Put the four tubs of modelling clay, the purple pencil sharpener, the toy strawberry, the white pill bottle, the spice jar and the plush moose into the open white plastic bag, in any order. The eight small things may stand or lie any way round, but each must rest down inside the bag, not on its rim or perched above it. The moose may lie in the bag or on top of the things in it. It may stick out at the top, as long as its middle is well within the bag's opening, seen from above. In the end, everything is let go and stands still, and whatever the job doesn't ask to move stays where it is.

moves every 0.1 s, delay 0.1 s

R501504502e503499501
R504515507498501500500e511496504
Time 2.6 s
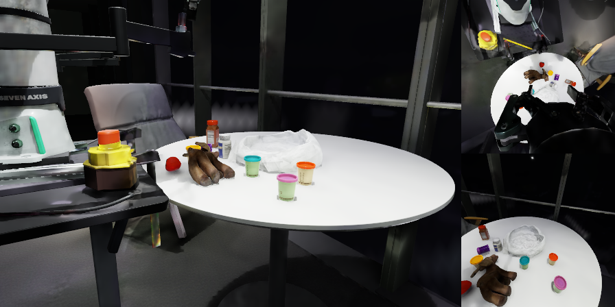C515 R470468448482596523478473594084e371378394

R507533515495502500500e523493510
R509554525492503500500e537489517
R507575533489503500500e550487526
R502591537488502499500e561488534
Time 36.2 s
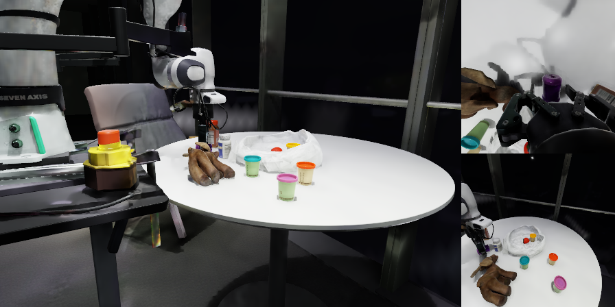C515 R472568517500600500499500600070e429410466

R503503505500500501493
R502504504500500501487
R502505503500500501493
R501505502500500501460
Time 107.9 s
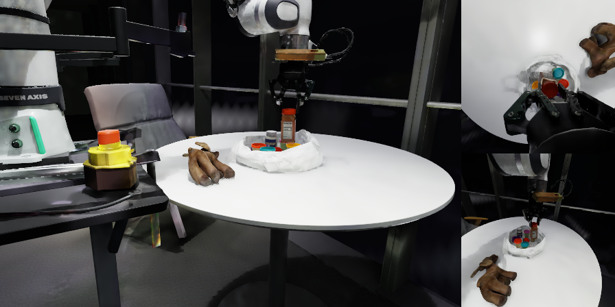C515 R541532488497600499400497507044e453407435

R507549501500499497490
R508541501500499497490
R509534501500499497490
R509522502500498496490
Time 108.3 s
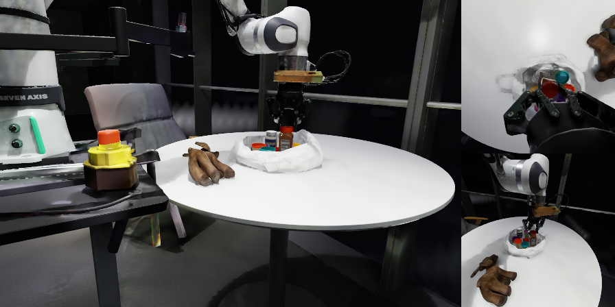C515 R540544487496600500400496507044e457413436

R509513502500498496490
R509506502499498496490
R507506501499499497490
R507506500499499497490
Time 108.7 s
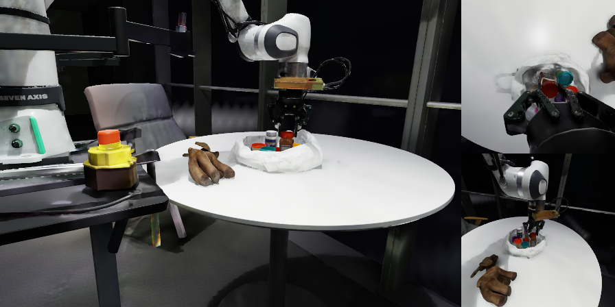C515 R541547488497600501400497507044e458415437

R506507500499499497490
R505506499499499497514
R504506499499499497510
R503493499499498497510
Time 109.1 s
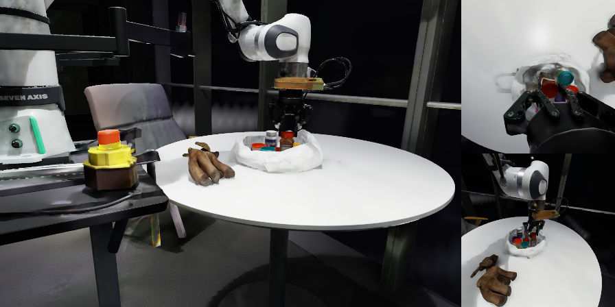C515 R541547488497600501400497507049e458415437

R501481498499498497500
R490469496499497497500
R478460492498496498500
R461465488498495499530
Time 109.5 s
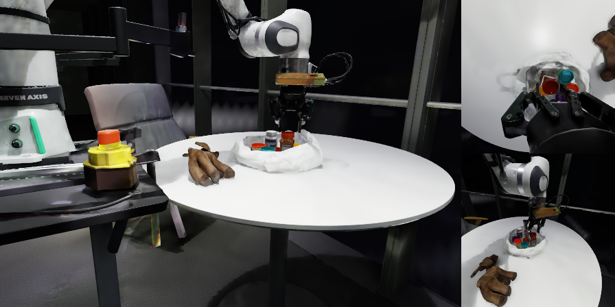C515 R543543489499600501400499506054e457413436

R448473485498495499530
R440485482498494500528
R438493481499494499518
R440497481499495498509
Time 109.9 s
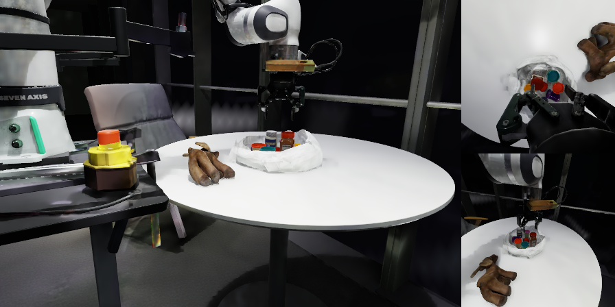C515 R532535486498600500400498502080e450403434

R441498482500495497500
R442497482500495497500
R443496483500494497500
R443495483500494497500
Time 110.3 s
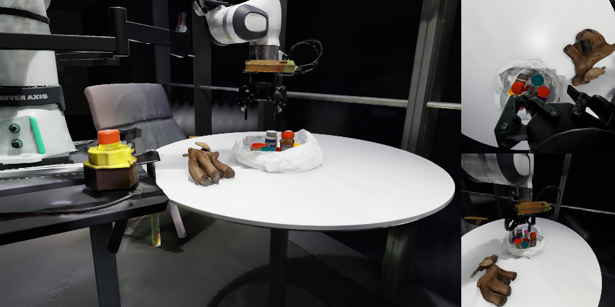C515 R515536482497600500400497498084e443395431

R443495483500494497500
R444495483500494497500
R444495483500494497500
R445495484500494497500
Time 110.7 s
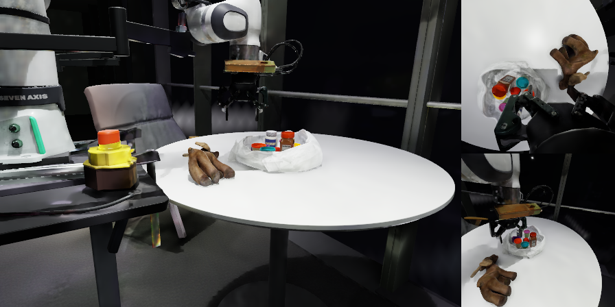C515 R502536479497600500400497495084e437389429

R449494485500495496500
R461494488500496496500
R466494489500496496500
R471494491501497497500
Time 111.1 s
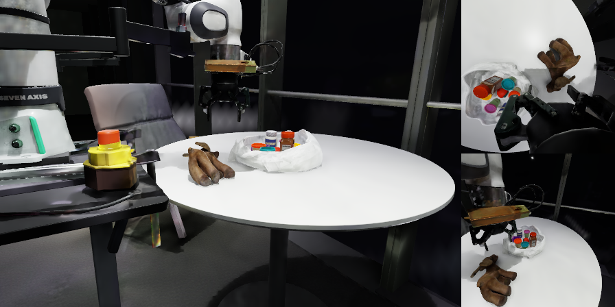C515 R490536476497600499400497491084e430385428

R473495492501497497500
R476495493501498497500
R479496494501498497500
R483496495501498497500
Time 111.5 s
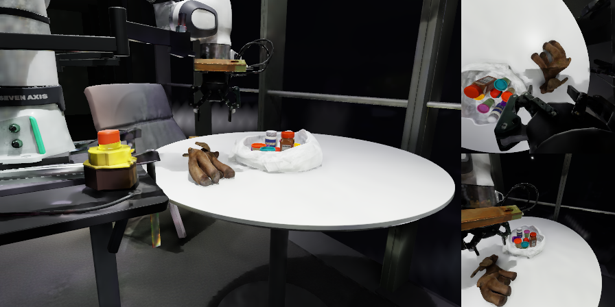C515 R483535474497600499401497489084e426383427

R485496496501499497500
R486496497501499497500
R486496498501499497500
R486496499501499497500
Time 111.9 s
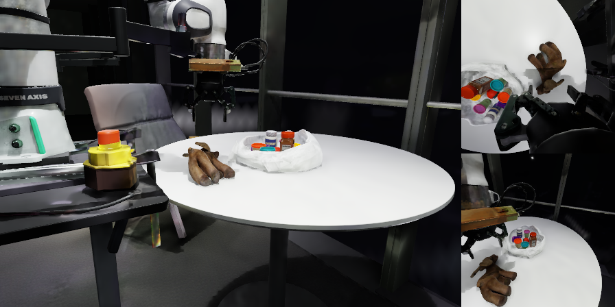C515 R480535473497600498401497488084e424382426

R489496499502499497500
R492496500502499497500
R494496500502500497500
R495496500501500497500
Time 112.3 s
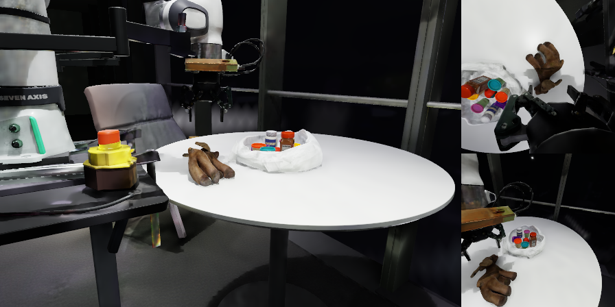C515 R478535472498600498401497487084e423381426

R496496500501500497500
R496496501
R496497500
R496497500
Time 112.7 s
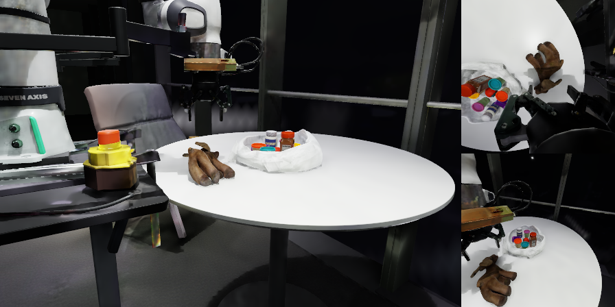C515 R477535472499600499401499487084e422381425

R498498500
hold
hold
R502501500
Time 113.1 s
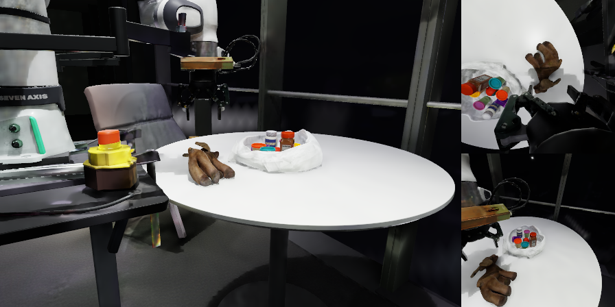C515 R476534472500600500401500487084e420380425

R502502500
R501502500
R501502500
R501502500
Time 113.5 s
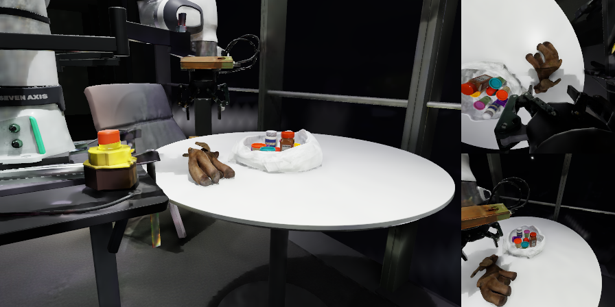C515 R476534472501600499401500487084e421380425

R501502500
R501502500
R502517500500501501500
R502532501500503501500
R503533501501503501500
R503542502501503501500
R504546503500503501500
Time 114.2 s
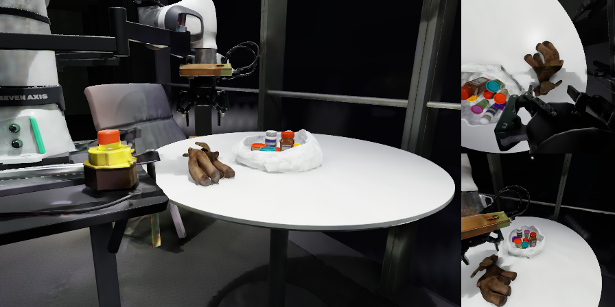C515 R476541472500600500401500489084e427383428

R505538504
R504542504
R505545504
R505536503
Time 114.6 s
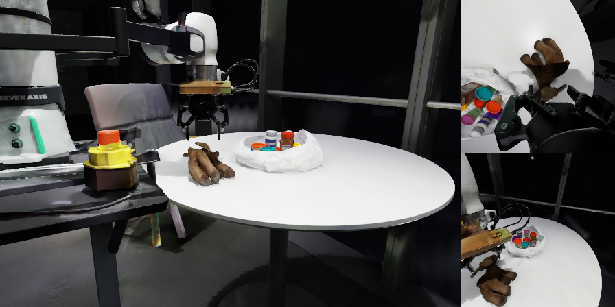C515 R476552472500600500400500491084e435390433

R505535502
R506534502
R506525501500500500495
R506518501500500500495
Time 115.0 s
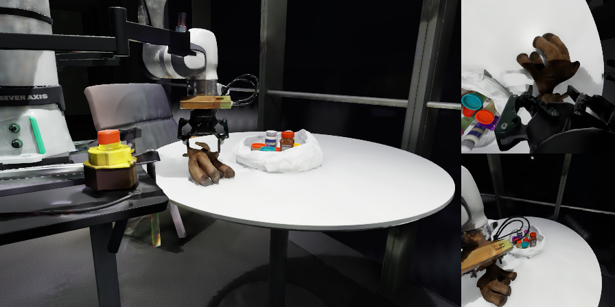C515 R475561472499600500400499491083e441396437

R505511501500500499492
R506506500
R505504500499500499492
R504503500499500500495
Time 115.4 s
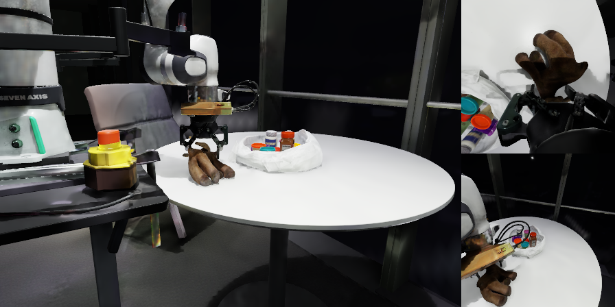C515 R476563472500600501400500491074e443398439

R503504500499500500460
R502504499499500500460
R500503499499500500460
R500502499499500500460
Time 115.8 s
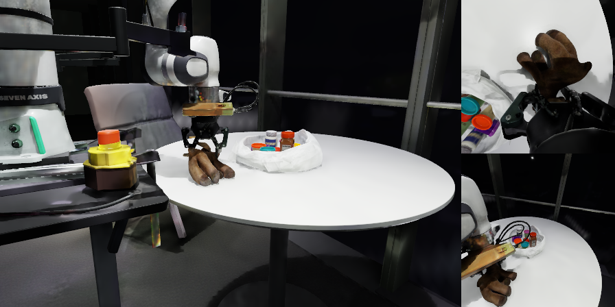C515 R477564473500600500400500491054e443399440

R499502499499501501460
R499502498499500501460
R499489499500500501460
R500475499
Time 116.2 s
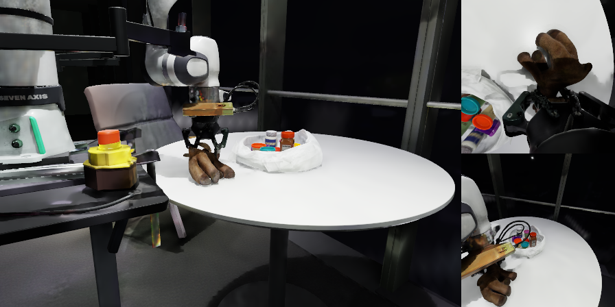C515 R477564473500600500400500491049e443398440

R506461502500507501490
R511449505499514501490
R517442509500521500490
R520440513500524501490
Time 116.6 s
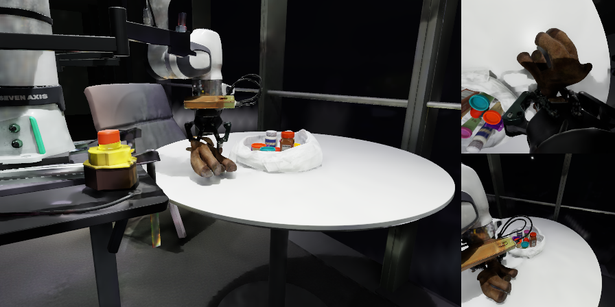C515 R481555474501600500400501501048e439394436

R521443516500525501490
R522447517500525502490
R525455518501525502490
R526463520501524502490
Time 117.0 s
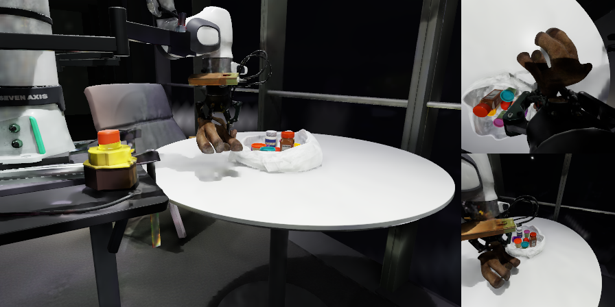C515 R490541479501600499403502526048e433388433

R529473523501524502490
R532481526501524502490
R522489521501518502490
R525496522500518503490
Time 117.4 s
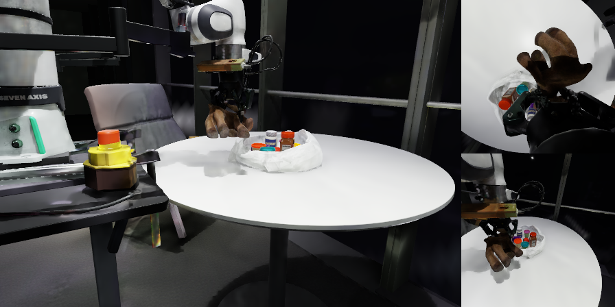C515 R499534485502600500411502546047e433388433

R528500523500519503490
R524501521501516503490
R529501524501518503490
R532501526501520503490
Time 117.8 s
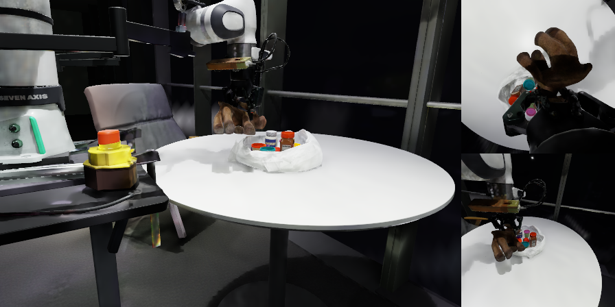C515 R507534490502600499420502560047e436392436

R526500523501517503490
R529500526501518503490
R531500527501520503490
R525500524501517503490
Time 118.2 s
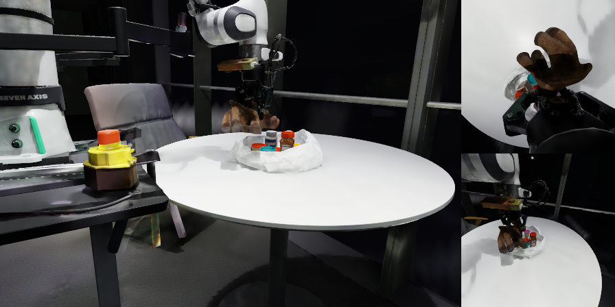C515 R517534495502600499433502574047e440397440

R527500525501517503490
R526501524501517503490
R525500524501516503490
R518500520502512503490
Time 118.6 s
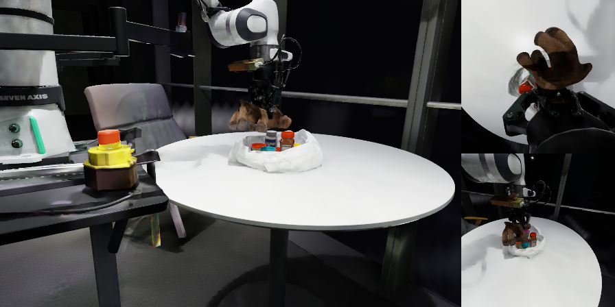C515 R526534501502600499446502584047e444402444

R514500518502510503490
R511500516502509503490
R510499515501509503490
R508498514501508503490
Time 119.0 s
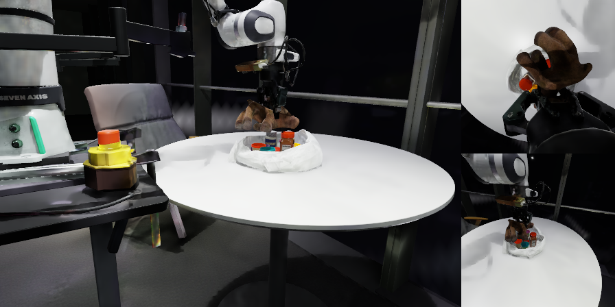C515 R531535504503600499453502588047e446406446

R507498513501507503490
R505499512502506504490
R504499511502506504490
R504499511502506504490
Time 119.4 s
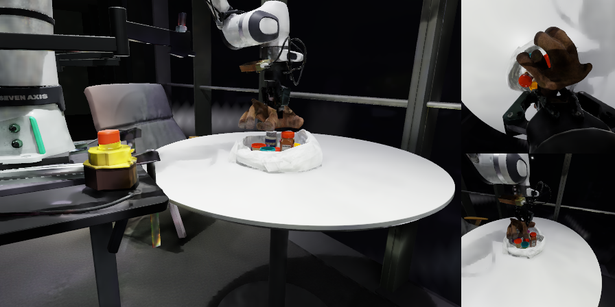C515 R534535506503600498458503591047e447409448

R503498510502505503490
R500498509502504503490
R497498508502503503490
R495498507502502504490
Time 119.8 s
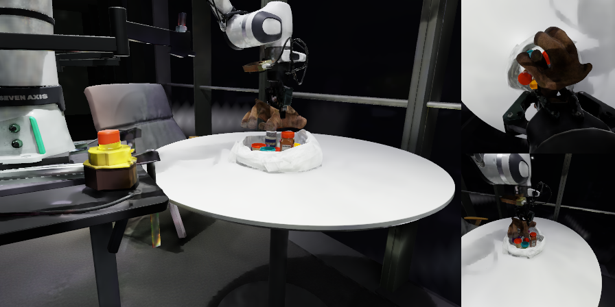C515 R536535507503600499462502592047e448411449

R494498506501501504490
R494497505501501504490
R494497505502501503490
R495498504502500503490
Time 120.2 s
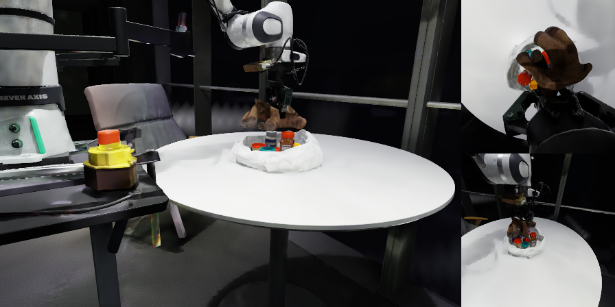C515 R536535508501600499463501593047e449411449

R496499502
R498499500
hold
hold
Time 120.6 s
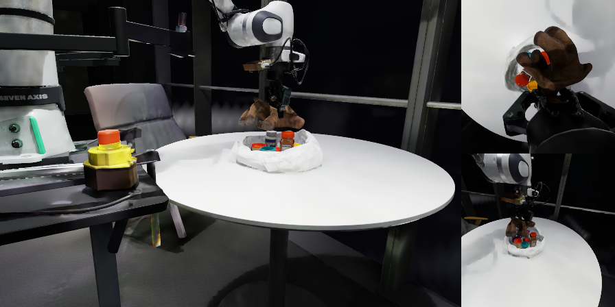C515 R535535509499600500463500593047e449411449

hold
hold
hold
hold
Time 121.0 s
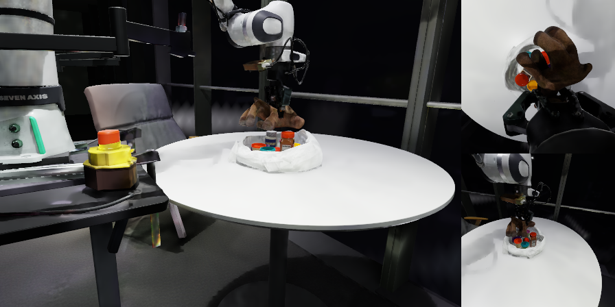C515 R535534509499600500463500593046e449412449

R500514504500506500490
R500529508500511499490
R500529508499511499490
R503533508499508498490
R505533508500505498490
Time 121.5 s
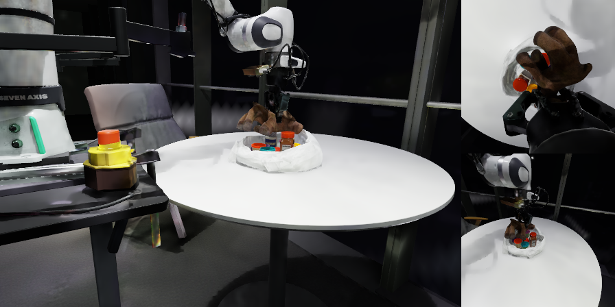C515 R533541509497600499469500595046e450415451

R506524507501504497490
R507516505501503497490
R506508505501503497490
R506503505501503497490
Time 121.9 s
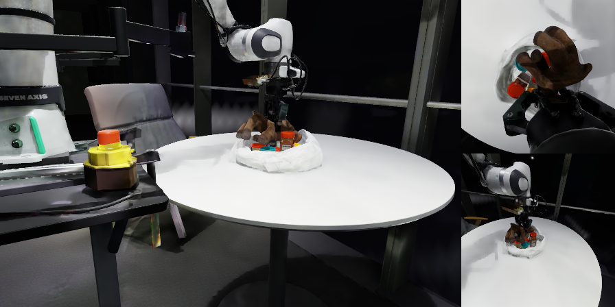C515 R533547509497600499470500595046e451418452

R505502505501503497490
R505503504501503497490
R503503503500502498538
R501502501500501499538
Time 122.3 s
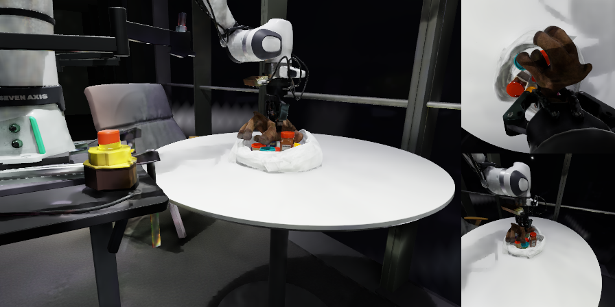C515 R534547510499600500471500596046e451419453

R500501501500501499538
R500501501500501499531
R500488501500501499521
R500476501500500499512
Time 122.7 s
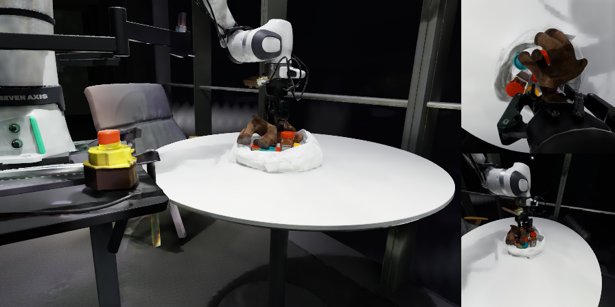C515 R534547510499600500472500596077e451419453

R499454500
R497436498
R494423495
R491417493
